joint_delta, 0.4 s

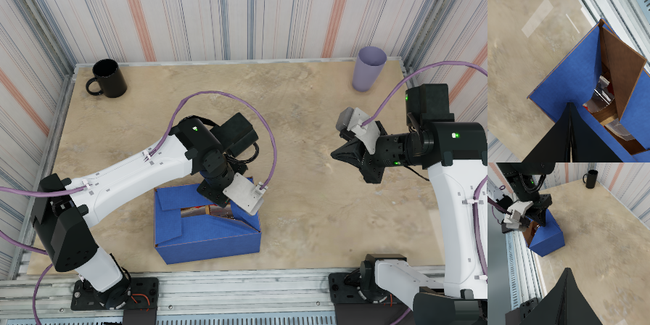R joints 0 62 77 -80 -45 -56, 201 -191 305, 31 70 -64, 91 -42 -1, 0. L joints -54 93 83 -68 8 73, 183 21 172, 2 -23 -97, -79 59 -16, 0. Camera -169 -2 936, 50 0 -87, -2 -100 -1

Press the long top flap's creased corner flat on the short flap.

L474487590358578489500
